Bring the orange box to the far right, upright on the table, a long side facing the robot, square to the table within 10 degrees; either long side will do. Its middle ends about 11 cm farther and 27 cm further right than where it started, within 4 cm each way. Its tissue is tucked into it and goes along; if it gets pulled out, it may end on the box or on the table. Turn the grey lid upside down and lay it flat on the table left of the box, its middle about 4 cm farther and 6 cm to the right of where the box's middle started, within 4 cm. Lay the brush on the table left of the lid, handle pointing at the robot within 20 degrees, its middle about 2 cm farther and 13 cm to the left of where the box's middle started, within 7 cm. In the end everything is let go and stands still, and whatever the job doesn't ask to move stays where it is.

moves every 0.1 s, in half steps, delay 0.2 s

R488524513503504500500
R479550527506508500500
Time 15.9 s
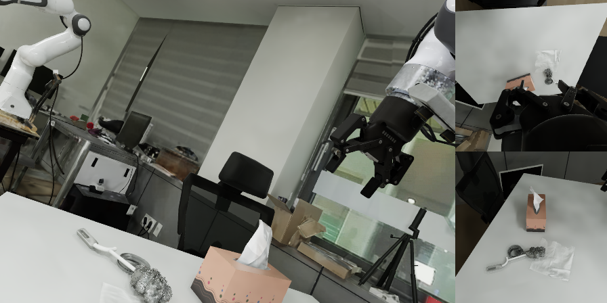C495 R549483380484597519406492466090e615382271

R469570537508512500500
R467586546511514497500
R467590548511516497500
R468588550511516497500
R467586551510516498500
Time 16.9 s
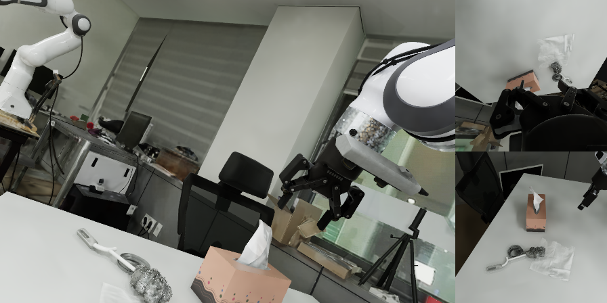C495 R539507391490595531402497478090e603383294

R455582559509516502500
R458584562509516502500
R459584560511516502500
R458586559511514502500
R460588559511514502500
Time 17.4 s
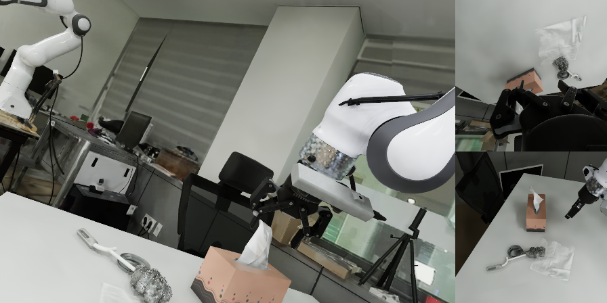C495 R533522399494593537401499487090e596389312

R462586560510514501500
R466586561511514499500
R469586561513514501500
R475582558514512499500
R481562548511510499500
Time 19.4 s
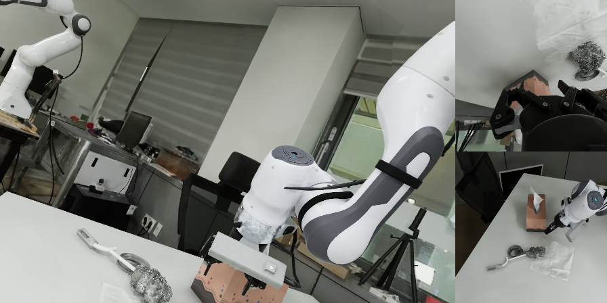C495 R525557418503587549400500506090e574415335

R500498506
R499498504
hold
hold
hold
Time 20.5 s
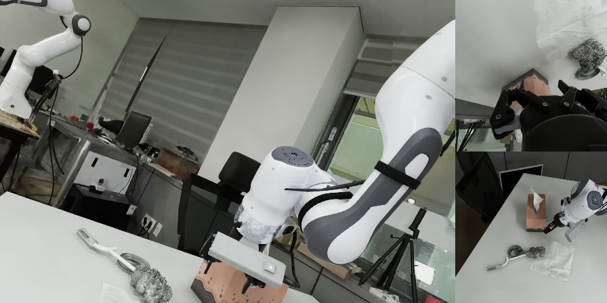C495 R525557420503586550400500505090e574417335

R523522585
R518516578
R513512566
R513508560496502502500
R516506557496504502500
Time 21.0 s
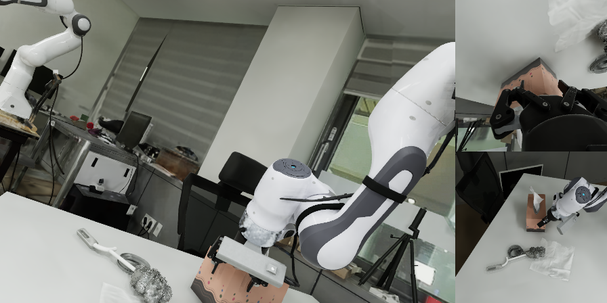C495 R531559435503586551400501506090e576423341

R527506565496508502500
R539506576497510500500
R551506584496512499500
R558506588496514499500
R561506588496514499500
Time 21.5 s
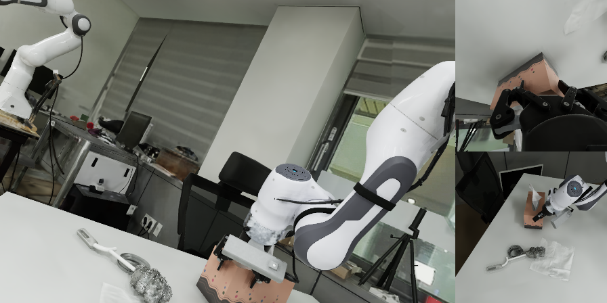C495 R534559446504586551400499509090e579428346

R561506588496514499500
R544508562494510497500
R545508560494510497500
R550508561494510497500
R560506571494512497500
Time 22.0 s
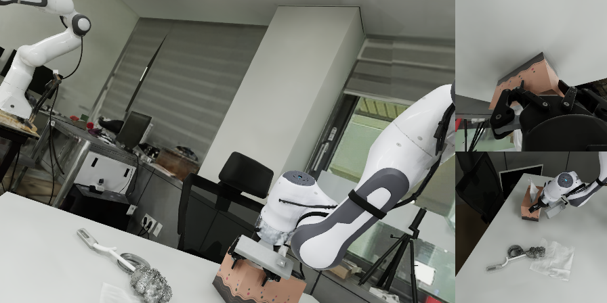C495 R544559461507586551401499516090e585434352

R568506577496512499500
R573506580496512499500
R575508578494512500500
R576510577494512500500
R576510574494512500500
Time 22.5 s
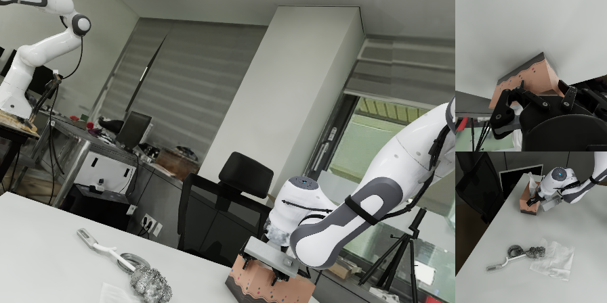C495 R554559473511585551402500521090e590440356

R573510569494512500500
R565510559493510502500
R555508550493508502500
R540508533493506502500
R535508527493506502500
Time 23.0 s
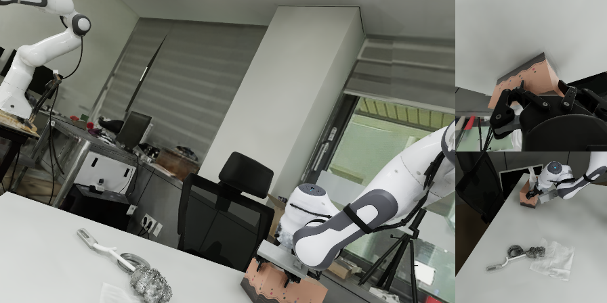C495 R567559485514585551404500527090e595448359

R532506521492506500500
R531506520492506500500
R531506517493504502500
R529506516492504503500
R529508513492504503500
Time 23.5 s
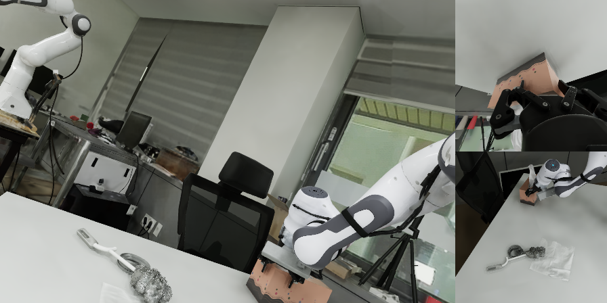C495 R571559491516585551404500529090e597453361

R530506511492504503500
R529506510492504503500
R524506506490504502500
R520506502490504502500
R515506498492502503500
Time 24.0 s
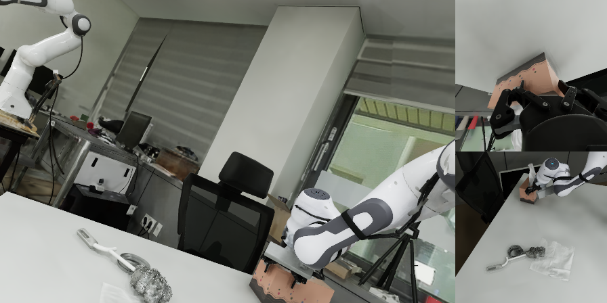C495 R574559494516585551405500530090e599456361

R514506496492502503500
R514506496492502503500
R514506496492502503500
R514506496493502502500
R513506495
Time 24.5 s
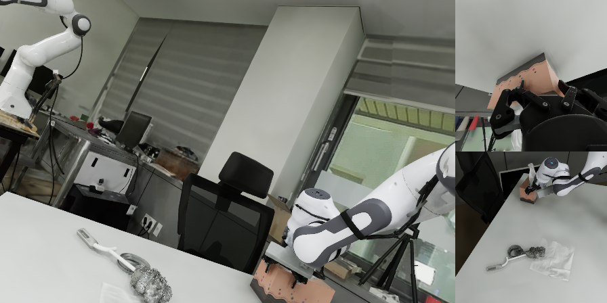C495 R575560494516585550405500531090e599457361

R507504495
R501502496
hold
hold
hold
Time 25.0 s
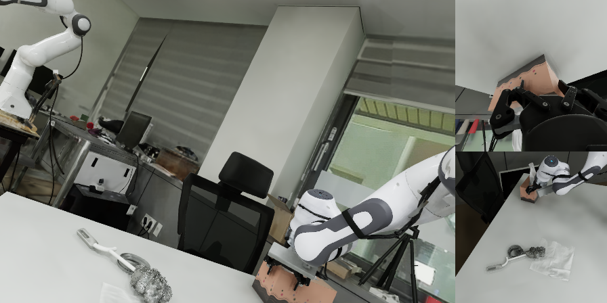C495 R577560494516587547405500532090e600458361

hold
hold
hold
hold
hold
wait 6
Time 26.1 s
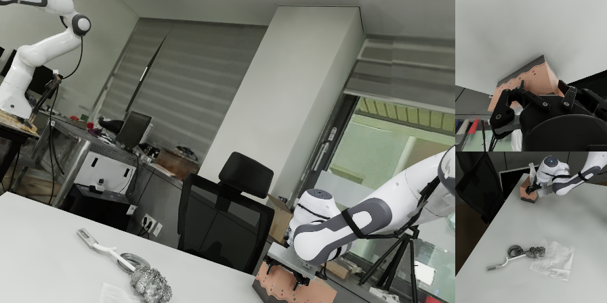C495 R576560494516587547405500531090e600458361

hold
R486488477499496499500
R469478453497492497500
R454468431496490499500
R464466438497492497500
R464462432494484495500
R462462428491476495500
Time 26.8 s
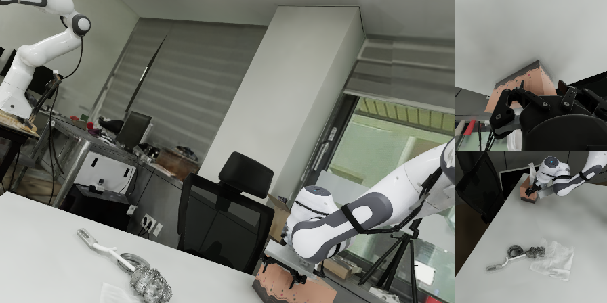C495 R571559489514588546404500528090e599453361

R457464423490470493500
R445466418487466494500
R435466417486462495500
R431468418484462494500
R432470420484462494500
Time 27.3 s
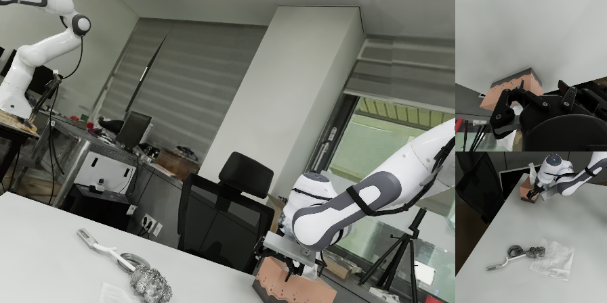C495 R562555478511590542401505515090e597441358

R434472424484462494500
R435474425483464495500
R436474428483464495500
R433476431481464494500
R433476434483464495500
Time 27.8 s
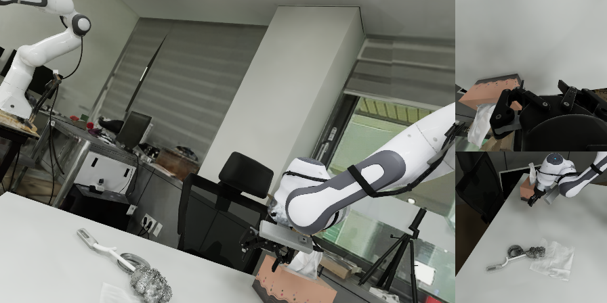C495 R547551466505593535401509491090e596434355

R432476435483464495500
R432476435483466495500
R432476438483466495500
R430476440483466495500
R429478441486464495500
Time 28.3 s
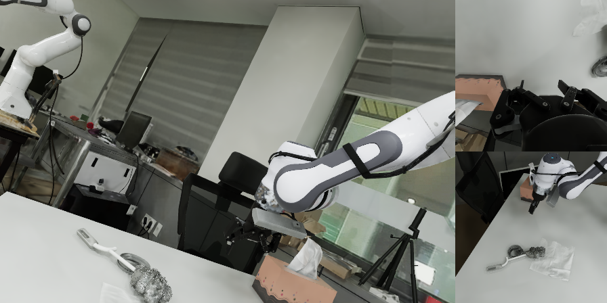C495 R532549453502597525406510469090e594431353

R431478445486466495500
R428482448486466495500
R425486451486466495500
R424488456486466495500
R420496457487466496500
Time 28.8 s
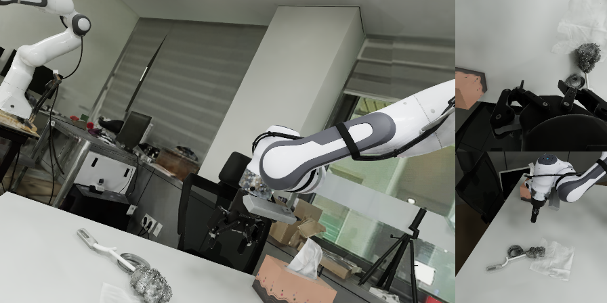C495 R519547440501599515415508448090e590430352

R417504460486466498500
R417512463486468498500
R418518466484468499500
R416522467484468499500
R421522471484470499500
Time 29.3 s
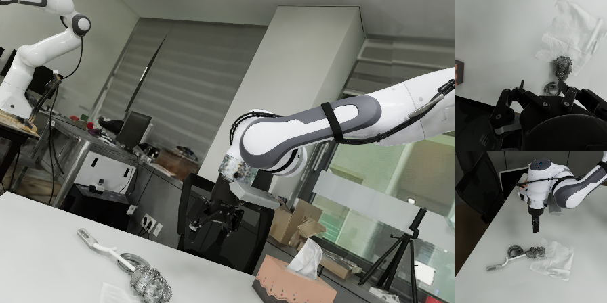C495 R505546428503600506429506429090e584432351

R440518486489478501500
R447518493493484502500
R455516499494490503500
R459516498494492503500
R462514500496494502500
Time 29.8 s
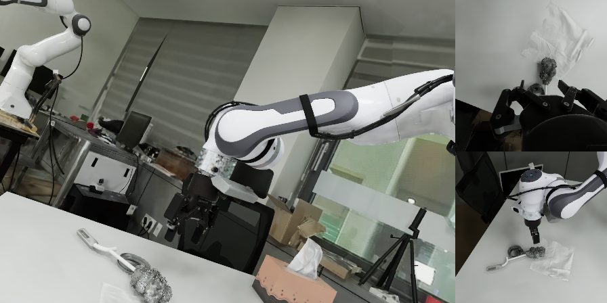C495 R493549420505600498443501418090e577439350

R466512502496494502500
R471510506
R475508507
R479508508497498503500
R479506508
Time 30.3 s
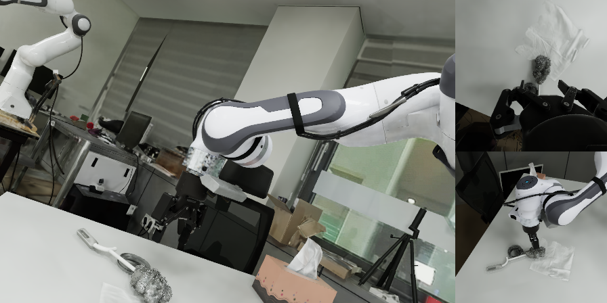C495 R488552416506600496447500415090e573443349

R479506508
R483506509497500503500
R488504513
R494502516
R495502517
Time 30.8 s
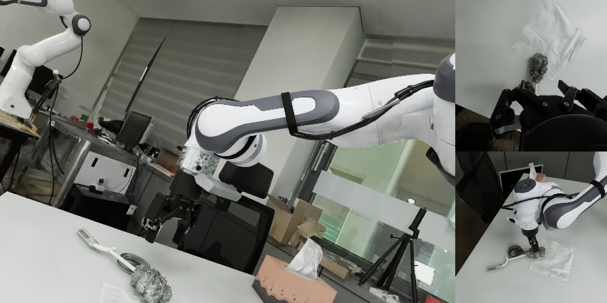C495 R485553414506600495449499414090e571446348

R495500517
R494500516
R495502514
R496502510
R497502503
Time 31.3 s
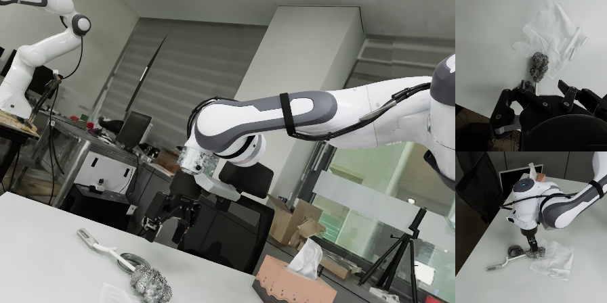C495 R485553416506600494448498414090e570447348

hold
hold
hold
hold
hold
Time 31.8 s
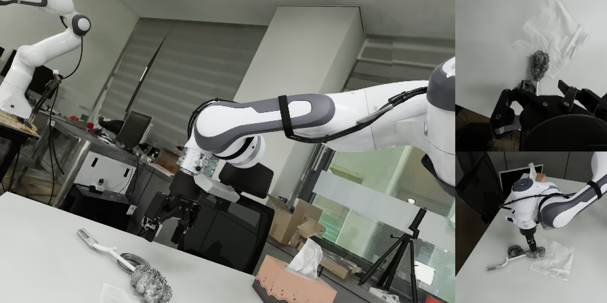C495 R484553417505600494448497415090e570449349

hold
R501528493501502499500
R499556486500504497500
R499562486500506497500
R500576492501506496500
R496580502504506498500
R493576510506504500500
R491570513506504503500
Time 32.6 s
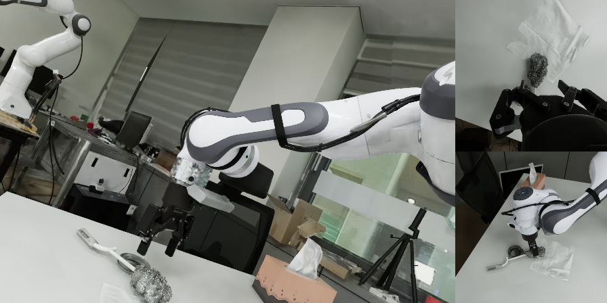C495 R485561413507599491448496415090e569453348

R491558516506504503500
R492550517506504503500
R494538519506502503500
R492528517507502501500
R494518516507502501460
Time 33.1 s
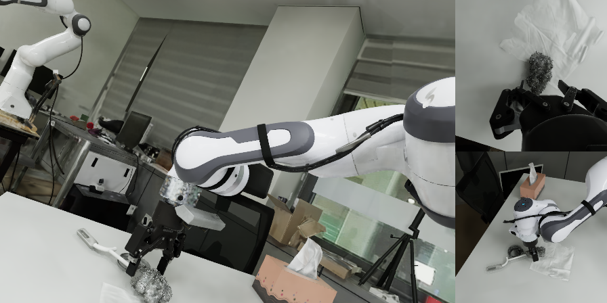C495 R485572412507599491447496416090e566461348

R494512516507500501460
R495508514506500503460
R498508514506500503460
R498508514506500503460
R499508510504500501460
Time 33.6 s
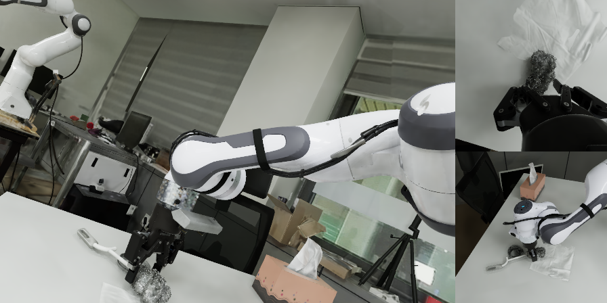C495 R484574413507599491446496416064e566463347

R499508504503500500460
R500506500501500499460
R500506500500500500460
R500506500500500500460
R500506500
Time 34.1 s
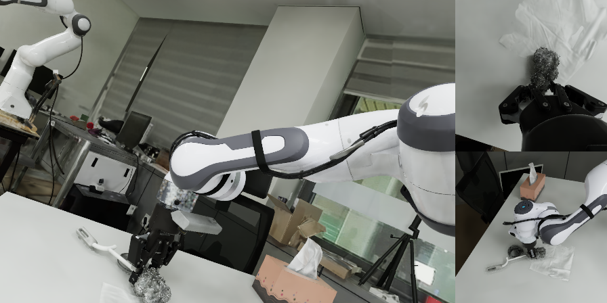C495 R484574414506600494446498416042e565464347

R501506499
R501506499
R501506499
R501490499
R501476499
R501448499
R503420500
R506396497
R510382492
R516404485
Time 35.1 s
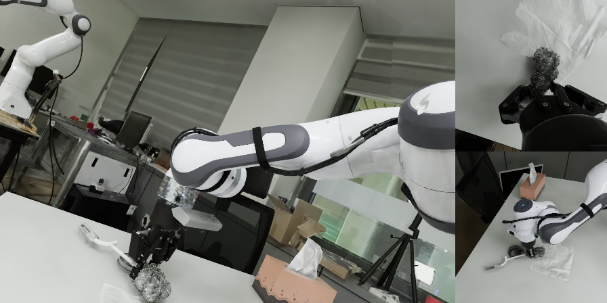C495 R482571416505600495446498416042e565462347

R522434479494500495490
R524460476494500495490
R523476475494500495490
R521480476494500495490
R519476479496500496490
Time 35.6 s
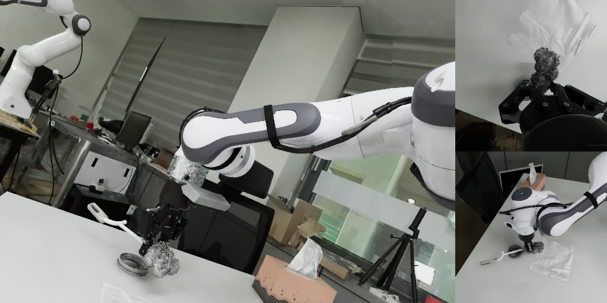C495 R481560417504600496446499416042e566454347

R515476481
R512484478
R506494478
R502506483
R500510492
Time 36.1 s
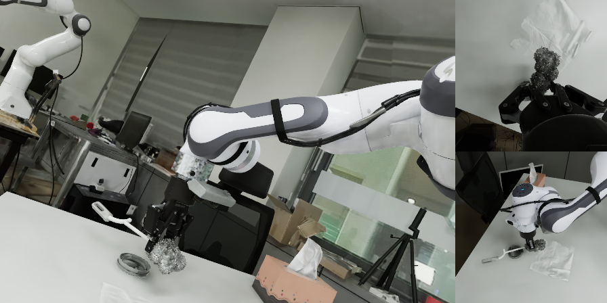C495 R484557416506600495446499416042e568451347

R499510499
R496506504
R496502507
R493502507
R495502506
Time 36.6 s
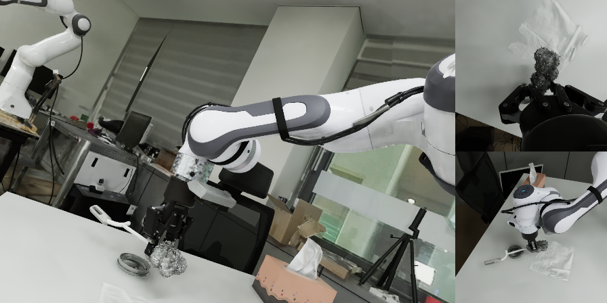C495 R484557413507600493446498416042e568449348

R495502506
R495502506
R495502506
R495502506
R493504505
R494504503
R496506502
R496504502
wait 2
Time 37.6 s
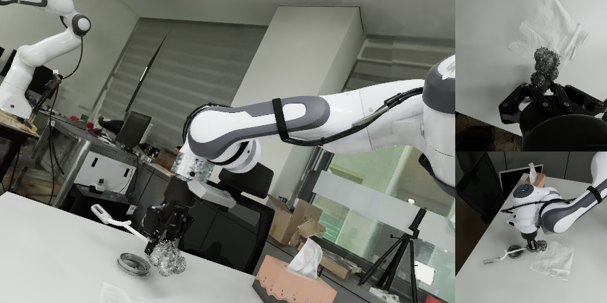C495 R484557414506600494446498416042e568450348

hold
hold
hold
hold
hold
